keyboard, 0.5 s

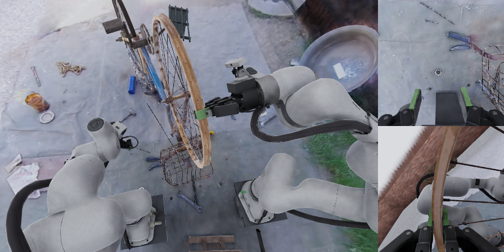R 29 443 267, -93 1 -37, -26 71 66, 16. L -370 1020 376, 1 100 5, 97 -2 25, 64. Camera 1447, 0 89 46, 100 0 0

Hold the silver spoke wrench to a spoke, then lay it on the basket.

R> a7 r21 w21 k5 l2 x16 L> d3 f51 s12 k4 q1 l1 x1
